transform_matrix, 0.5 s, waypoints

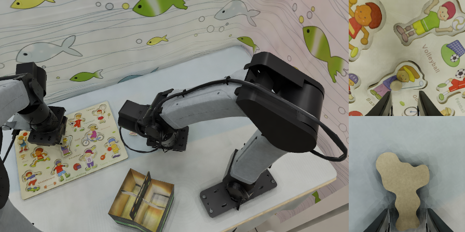R 200 -128 26, 26 -24 -94, -57 -82 5, 35. L 324 159 49, 8 -2 -100, 87 -49 8, 25. Camera -120 11 709, 48 -22 -85, -41 -91 0
right matrix: 0.783 -0.565 0.260 0.200 -0.514 -0.823 -0.241 -0.128 0.350 0.055 -0.935 0.026; gripper: 0.035
left matrix: 0.488 0.869 0.079 0.324 0.872 -0.489 -0.018 0.159 0.023 0.078 -0.997 0.049; gripper: 0.025

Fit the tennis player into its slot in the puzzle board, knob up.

right matrix: 0.783 -0.565 0.260 0.200 -0.514 -0.823 -0.240 -0.128 0.350 0.055 -0.935 0.026; gripper: 0.034
left matrix: 0.572 0.820 0.014 0.317 0.820 -0.572 0.004 0.159 0.012 0.009 -1.000 0.029; gripper: 0.026
